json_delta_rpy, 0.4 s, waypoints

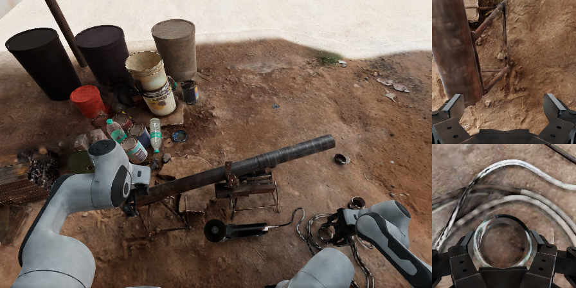R 230 -499 26, 7 52 -85, 98 -18 -3, 57. L 335 274 306, 0 2 -100, -100 0 0, 85. Camera -70 -4 1098, 63 -4 -77, -10 -100 -3

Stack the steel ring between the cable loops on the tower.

{"right": {"position": {"x": 7.9, "y": -12.8, "z": 30.0}, "rotation": {"roll": -0.1, "pitch": -0.1, "yaw": -0.4}, "grip": 0.20}}
